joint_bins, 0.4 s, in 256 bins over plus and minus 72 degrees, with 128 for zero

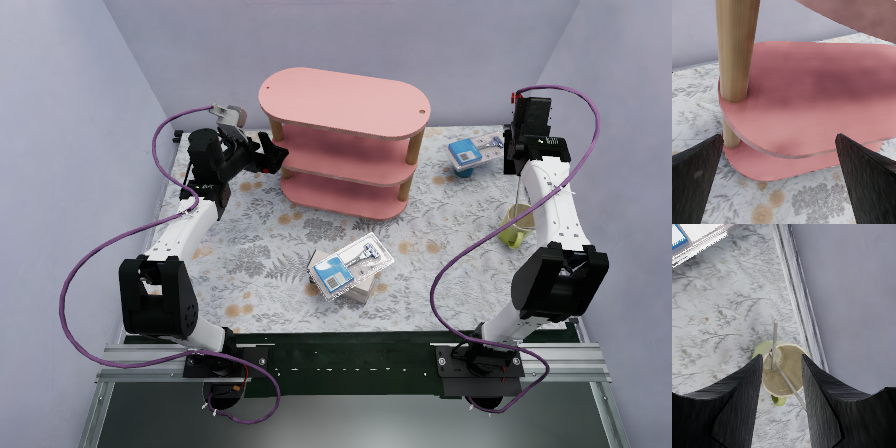R joints -7 94 93 -46 21 -7, 405 -418 238, 59 -44 -68, -26 -90 35, 30. L joints -3 87 64 11 29 -10, 460 198 256, 84 -52 -17, -47 -84 26, 91. Camera -172 16 949, 51 2 -86, 0 -100 -2

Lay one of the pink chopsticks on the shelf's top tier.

125 134 127 133 127 129 83 128 128 128 128 128 128 255
